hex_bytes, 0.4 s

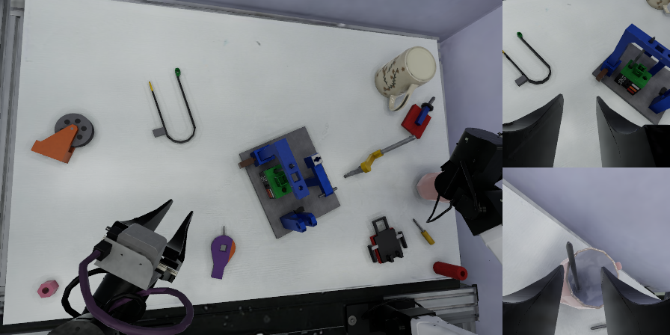R 642 531 74, 88 35 32, 45 -42 -79, 36. L -4 451 -11, 47 20 86, 88 -19 -43, 32. Camera 700, 23 97 12, 97 -23 0

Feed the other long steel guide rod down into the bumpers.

7F07EF89D7FD80880B8E08008008008008008009A1
